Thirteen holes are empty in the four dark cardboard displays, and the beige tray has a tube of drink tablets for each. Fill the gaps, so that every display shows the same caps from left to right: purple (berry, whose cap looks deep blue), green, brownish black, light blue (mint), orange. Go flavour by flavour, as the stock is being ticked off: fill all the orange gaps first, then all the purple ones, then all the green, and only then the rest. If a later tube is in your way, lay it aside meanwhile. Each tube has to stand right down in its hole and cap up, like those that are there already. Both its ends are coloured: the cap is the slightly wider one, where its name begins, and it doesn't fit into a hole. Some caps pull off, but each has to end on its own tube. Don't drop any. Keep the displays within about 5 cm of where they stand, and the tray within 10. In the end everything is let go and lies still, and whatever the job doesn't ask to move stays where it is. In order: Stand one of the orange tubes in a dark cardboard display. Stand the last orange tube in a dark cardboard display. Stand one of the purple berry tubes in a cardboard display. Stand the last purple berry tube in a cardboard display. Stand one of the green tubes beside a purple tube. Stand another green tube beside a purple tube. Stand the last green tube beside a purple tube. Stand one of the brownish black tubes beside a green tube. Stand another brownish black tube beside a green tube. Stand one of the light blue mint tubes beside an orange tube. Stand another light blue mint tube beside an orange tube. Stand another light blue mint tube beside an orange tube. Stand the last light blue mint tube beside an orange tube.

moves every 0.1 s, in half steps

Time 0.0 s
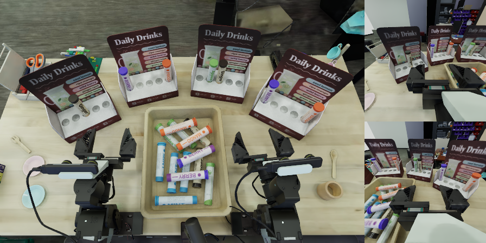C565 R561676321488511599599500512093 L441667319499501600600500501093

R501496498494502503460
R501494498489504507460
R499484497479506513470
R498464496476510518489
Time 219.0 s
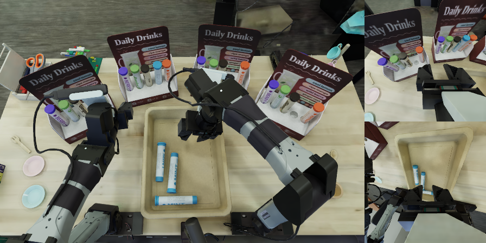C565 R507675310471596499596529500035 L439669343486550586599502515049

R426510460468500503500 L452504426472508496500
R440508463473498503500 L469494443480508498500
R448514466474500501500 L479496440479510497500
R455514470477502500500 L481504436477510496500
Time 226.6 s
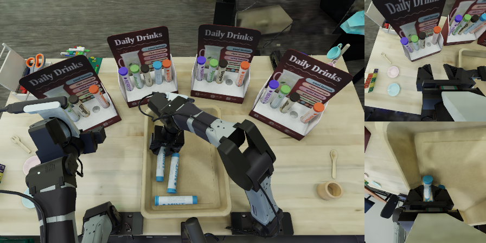C565 R480706307470593480595530496026 L423666319489569571599500515049

R519378527517508503490
R532368532527514502490
R543364537537518500490
R554374550545520498490
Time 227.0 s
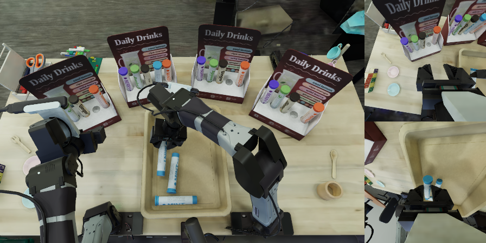C565 R484692310471595491596529496026 L423666319489569571599500515049

R562388561550522497490
R569404572553522496490
R577416579554522494490
R578424584556522495490
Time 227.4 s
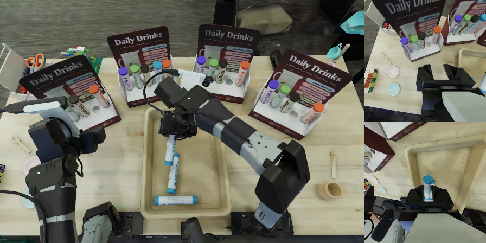C565 R493681317476596513597525495026 L423666319489569571599500515049

R573426589559520497490
R553434572550514501490
R551432576553512501490
R551428583557512501490
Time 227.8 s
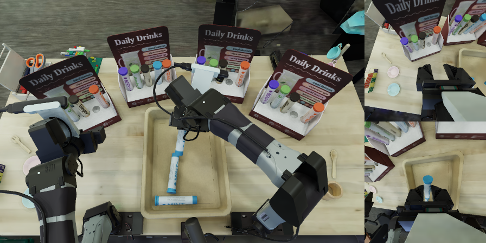C565 R502678324481593532597522493026 L423666319489569571599500515049

R543434573550510501490
R549426579556512503490
R554418587562512501490
R544426572554510503490
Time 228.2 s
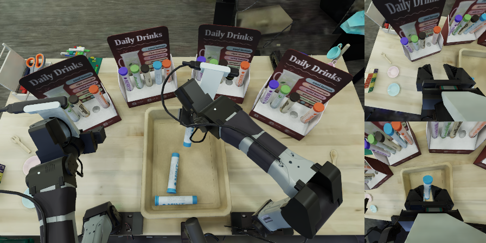C565 R509676331486587548598519493026 L423666319489569571599500515049

R549418579557510501490
R550414585564510500490
R565412588571512497490
R571404592574516496490
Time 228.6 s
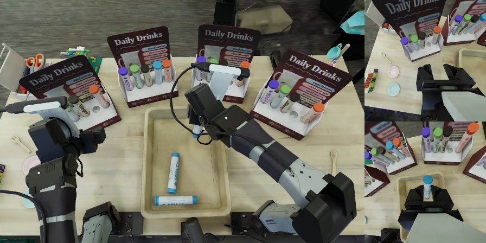C565 R518675337491577563599516494026 L423666319489569571599500515049

R573388593577518494490
R574378591578518492490
R582374582572518488490
R562384564557516494490
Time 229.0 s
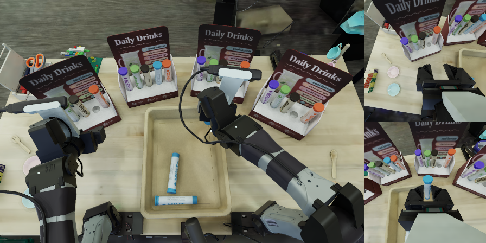C565 R528670347501561579599509492026 L423666319489569571599500515049

R566384557552516493490
R559392546548514493490
R572408544542516492490
R580418546540516491490
